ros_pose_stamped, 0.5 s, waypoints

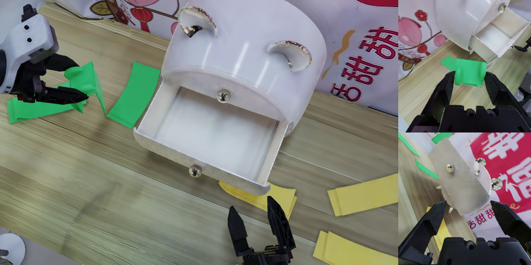R 224 -22 125, 78 61 14, 25 -51 83, 82. L 288 286 206, 45 -56 -70, -73 -68 8, 51. Camera 110 16 711, 32 13 -94, 39 -92 0
right_pose: {position: {x: 0.2237, y: -0.0215, z: 0.1253}, orientation: {x: 0.442, y: 0.482, z: 0.746, w: 0.120}}
right_gripper: {position: 0.0816}
left_pose: {position: {x: 0.2885, y: 0.2857, z: 0.2060}, orientation: {x: 0.850, y: -0.353, z: 0.341, w: 0.190}}
left_gripper: {position: 0.0507}

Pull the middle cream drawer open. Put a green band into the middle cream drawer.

right_pose: {position: {x: 0.2559, y: -0.1079, z: 0.1068}, orientation: {x: 0.658, y: 0.206, z: 0.723, w: 0.044}}
right_gripper: {position: 0.0817}
left_pose: {position: {x: 0.3054, y: 0.1779, z: 0.2772}, orientation: {x: 0.818, y: -0.386, z: 0.351, w: 0.244}}
left_gripper: {position: 0.0105}
